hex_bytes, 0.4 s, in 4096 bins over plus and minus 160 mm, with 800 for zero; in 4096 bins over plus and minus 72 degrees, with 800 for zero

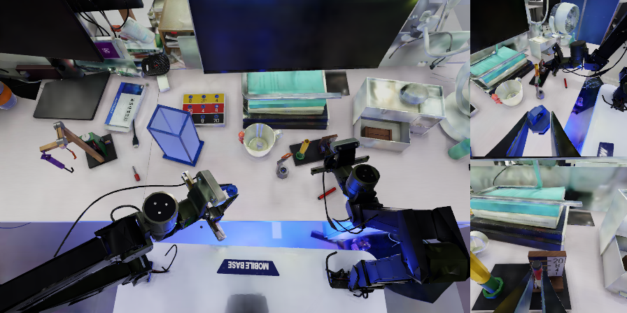R 259 792 358, -20 29 94, 98 -1 22, 9. L -34 619 171, 80 34 49, 52 -1 -85, 25. Camera 866, -4 92 38, 100 4 0

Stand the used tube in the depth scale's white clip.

7E980286C800800800FFF800800800800800800FFF
